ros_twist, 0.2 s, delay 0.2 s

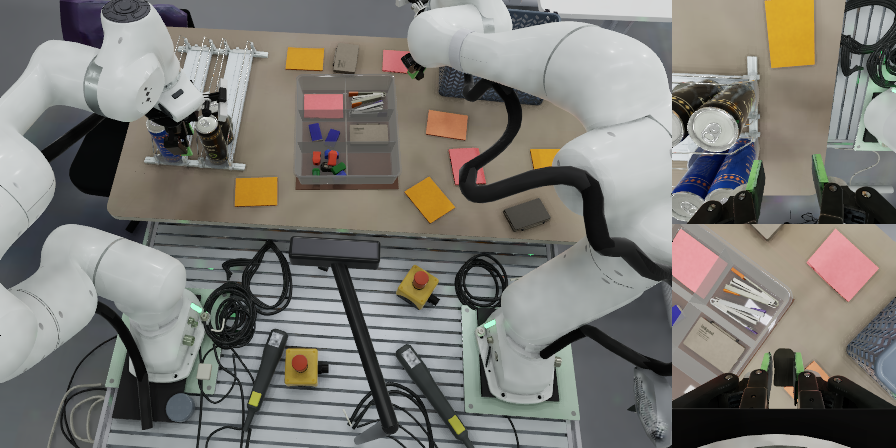R 537 -148 163, 16 18 -97, 64 -76 -3, 19. L 290 337 190, 0 0 -100, -99 -11 0, 46. Camera -281 -1 1082, 41 2 -91, 6 -100 1

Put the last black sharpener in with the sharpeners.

right_twist: {linear: {x: -0.195, y: 0.238, z: -0.028}, angular: {x: -0.13, y: 0.12, z: 0.01}}
right_gripper: {position: 0.003}
left_twist: {linear: {x: 0.000, y: 0.000, z: 0.000}, angular: {x: 0.00, y: 0.00, z: 0.00}}
left_gripper: {position: 0.046}
